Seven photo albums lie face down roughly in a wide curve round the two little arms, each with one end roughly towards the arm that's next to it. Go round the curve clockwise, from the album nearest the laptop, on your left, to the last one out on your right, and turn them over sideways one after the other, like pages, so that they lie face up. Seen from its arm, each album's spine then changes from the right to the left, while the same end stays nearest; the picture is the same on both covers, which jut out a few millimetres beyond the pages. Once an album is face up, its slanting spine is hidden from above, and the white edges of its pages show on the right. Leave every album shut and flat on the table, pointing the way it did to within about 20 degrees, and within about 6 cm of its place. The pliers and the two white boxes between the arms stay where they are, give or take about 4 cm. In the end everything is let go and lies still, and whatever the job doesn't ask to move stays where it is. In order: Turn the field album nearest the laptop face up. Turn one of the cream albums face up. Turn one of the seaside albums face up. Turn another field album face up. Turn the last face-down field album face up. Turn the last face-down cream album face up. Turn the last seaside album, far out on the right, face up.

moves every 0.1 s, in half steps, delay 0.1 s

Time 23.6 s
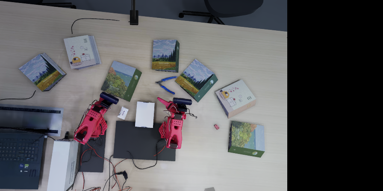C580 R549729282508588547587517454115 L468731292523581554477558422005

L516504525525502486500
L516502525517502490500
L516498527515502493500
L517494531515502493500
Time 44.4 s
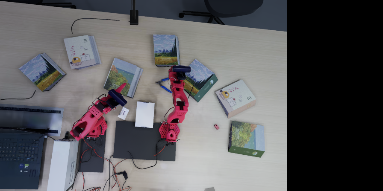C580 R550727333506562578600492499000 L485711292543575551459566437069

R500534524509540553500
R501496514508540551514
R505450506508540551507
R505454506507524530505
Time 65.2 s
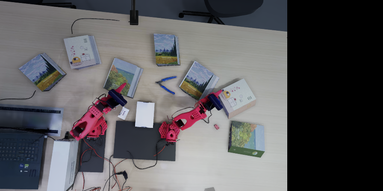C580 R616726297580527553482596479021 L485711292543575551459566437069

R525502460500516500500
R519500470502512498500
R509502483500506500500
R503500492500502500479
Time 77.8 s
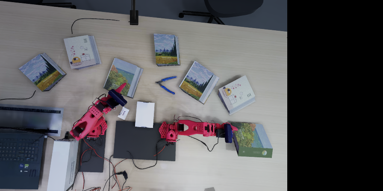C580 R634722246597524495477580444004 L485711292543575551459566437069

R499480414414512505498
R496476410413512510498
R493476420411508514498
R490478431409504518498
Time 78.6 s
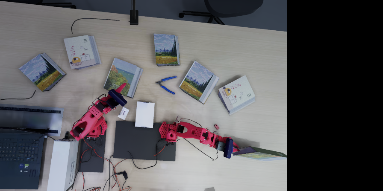C580 R631721224593524471482460410003 L485711292543575551459566437069

R509508511425480515498
R506506505429482514499
R506508505437484512499
R508510501443486509499
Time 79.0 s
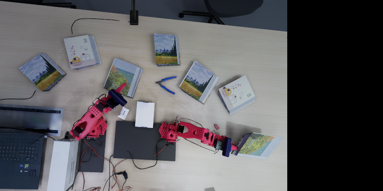C580 R631725225593523473504418443003 L485711292543575551459566437069

R508508501468492501514
R508506501494498495505
R508514501502500500500
R508522501505500508500
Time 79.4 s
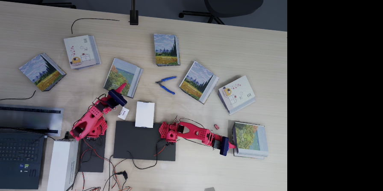C580 R630731225593526473514409461008 L485711292543575551459566437069

R506518501507500511500
R502520502507500515505
R487512507508500517505
R477494510505500514500
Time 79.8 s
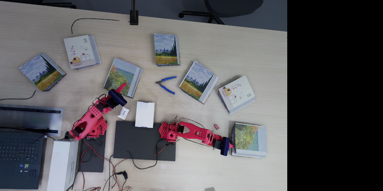C580 R630735225590536474523412459008 L485711292543575551459566437069

R463490513505500510500
R461486513502500504500
R477470514534514501500
R491458513566528502500
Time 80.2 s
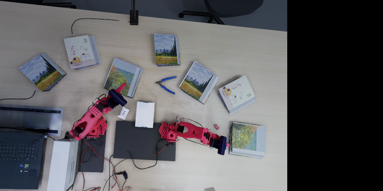C580 R623733227586544475528417452011 L485711292543575551459566437069

R515456509576538501495
R529468508576542501495
R545470504574544492493
R550474502569548486500
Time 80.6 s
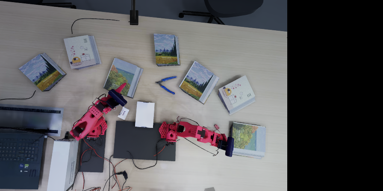C580 R625727229578559478508457410001 L485711292543575551459566437069

R542496500565546484500
R536510501561544481500
R526526500555542483500
R522534500551538484500
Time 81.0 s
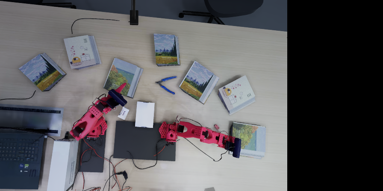C580 R631729228576561479472503404000 L485711292543575551459566437069

R512498501551538484514
R502460502551538486507
R498470504530520493505
R504484504508504495500
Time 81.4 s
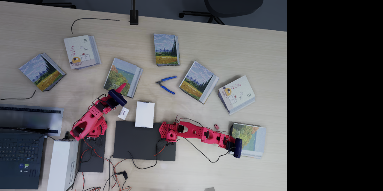C580 R634727227577560479450537421007 L485711292543575551459566437069

R502498504
R502496504
R502496504
R502498504
R502498504
R502498504
hold
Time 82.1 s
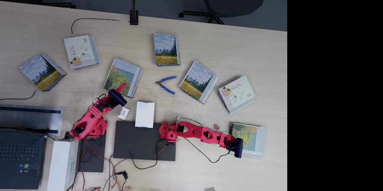C580 R634726228578560479450538422005 L485711292543575551459566437069

hold
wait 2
R496472500516512505506
R494446499531522509506
R488432499536530503517
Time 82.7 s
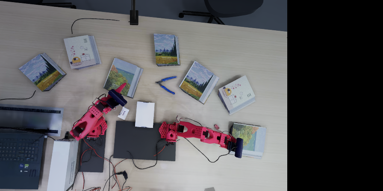C580 R632725228572566481443542430008 L485711292543575551459566437069

R474446500540536501514
R446460507546544500529
R425466513550548498522
R397484517554556499540
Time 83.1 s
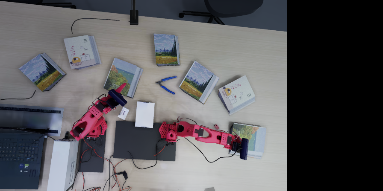C580 R625712230569570482428561465034 L485711292543575551459566437069

R379492519558562497530
R425500511532536499519
R478506500508510503500
R498504496
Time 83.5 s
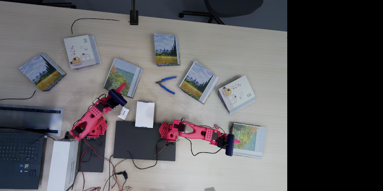C580 R609709234565574483426567508069 L485711292543575551459566437069

R498502496
R498502496
R500502496
R500500496
hold
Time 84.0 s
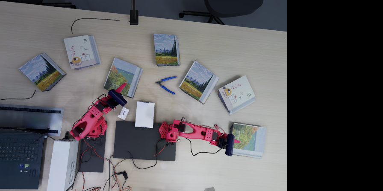C580 R608709234565575483426566509069 L485711292543575551459566437069

hold
hold
hold
hold
